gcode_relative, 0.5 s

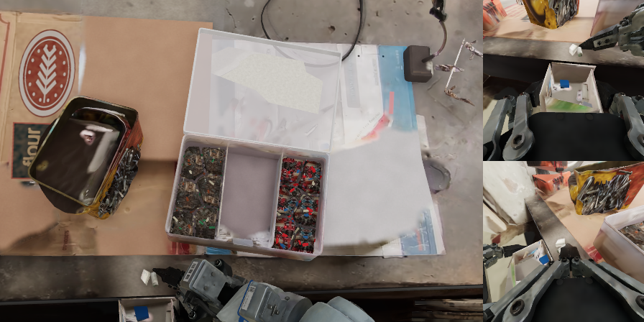R 405 62 10, 36 75 -55, 90 -44 -1, 0. L 344 79 -22, 82 20 -54, 21 -98 -4, 83. Camera 292 2 849, 33 -8 -94, -1 -100 8

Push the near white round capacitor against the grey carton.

T1 G91 G1 X-4.8 Y1.8 Z0.1 A0.1 B-0.3 C3.4 S0.0
T2 G91 G1 X-0.2 Y-0.3 Z0.0 A0.0 B0.0 C0.0 S76.2
